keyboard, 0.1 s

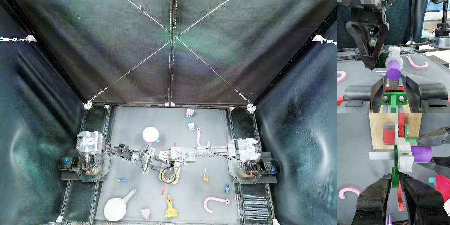R 43 1095 230, 1 100 3, -97 1 26, 9. L -3 1105 201, 97 1 -26, -26 1 -97, 19. Camera 1240, 1 90 44, 100 -1 0

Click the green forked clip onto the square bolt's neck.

R> x9 L> x13
